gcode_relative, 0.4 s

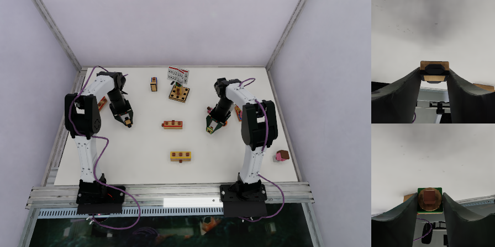R 292 -184 70, -18 18 -97, -61 -79 -4, 31. L 342 226 47, -22 -10 -97, 41 -91 0, 31. Camera -154 -36 928, 48 -3 -88, -2 -100 2

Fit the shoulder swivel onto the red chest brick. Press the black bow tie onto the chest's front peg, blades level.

T1 G91 G1 X4.4 Y17.4 Z29.7 A6.6 B-9.6 C8.6 S0.0
T2 G91 G1 X0.6 Y0.2 Z0.7 A0.0 B0.0 C0.0 S0.0
